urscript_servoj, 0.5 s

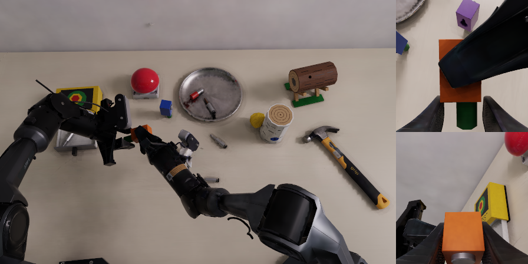R joints 54 124 -62 30 -54 58, 339 137 156, 79 61 -9, 10 -26 -96, 28. L joints -4 99 -65 -36 59 98, 330 176 146, 12 -50 -86, -99 -14 -6, 35. Camera 1 1 876, 43 0 -90, -2 -100 0
servoj([0.9456, 2.1575, -1.0889, 0.5260, -0.9473, 1.0192]) # right
rq_move(184) # right
servoj([-0.0613, 1.7290, -1.1342, -0.6297, 1.0338, 1.7184]) # left
rq_move(166) # left

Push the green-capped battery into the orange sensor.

servoj([0.9944, 2.0541, -0.8850, 0.5283, -1.0181, 0.9850]) # right
rq_move(212) # right
servoj([0.1260, 1.7638, -1.1413, -0.5390, 1.0388, 1.6472]) # left
rq_move(197) # left
